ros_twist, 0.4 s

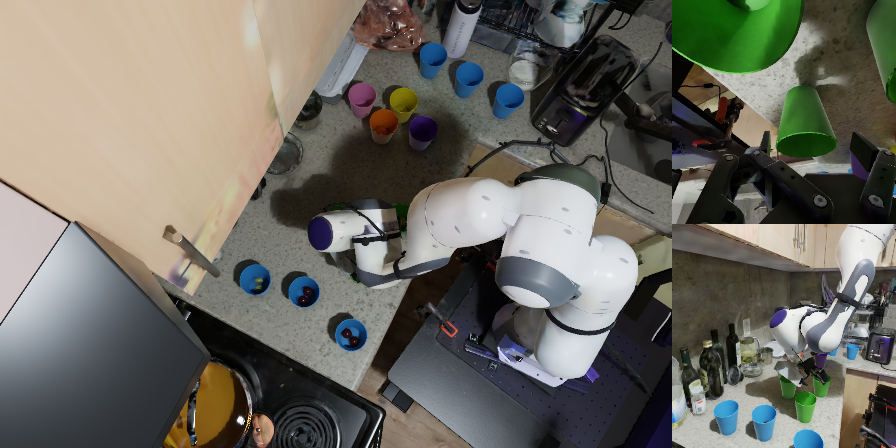R 418 -6 92, -20 -53 -82, 94 -35 -1, 87. Camera 285 389 1424, 17 -22 -96, -79 -61 0

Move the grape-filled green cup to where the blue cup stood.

twist: {linear: {x: -0.027, y: -0.048, z: -0.035}, angular: {x: 0.00, y: 0.00, z: 0.00}}
gripper: {position: 0.088}
